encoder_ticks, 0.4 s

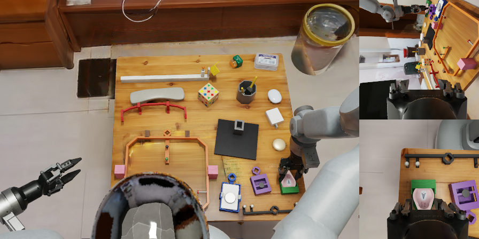R joints 37 55 -141 86 -38 35 -4, 336 -404 24, -24 0 -97, -5 100 1, 45. L joints 26 16 74 -117 45 -12 -42, 308 260 244, 61 -73 -30, -19 23 -95, 66. Camera -64 -32 1318, 44 0 -90, 0 -100 0
2469,2675,438,3029,1612,2446,2006,45,2345,2225,2888,719,2557,1913,1567,66

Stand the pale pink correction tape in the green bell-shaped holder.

2467,2675,438,3029,1612,2448,2007,0,2345,2225,2888,719,2557,1913,1567,67
